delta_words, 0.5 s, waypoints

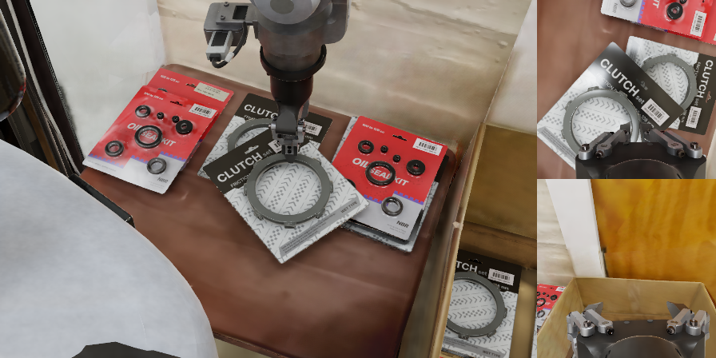R 422 408 222, 21 57 79, 97 0 -26, 90. L 32 660 541, 3 100 5, 15 -5 99, 13. Camera 731, 0 80 60, 100 0 0

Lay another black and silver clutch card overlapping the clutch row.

L left 12 down 9 away 29 tipaway 2 cw 44 tipleft 2 close 13
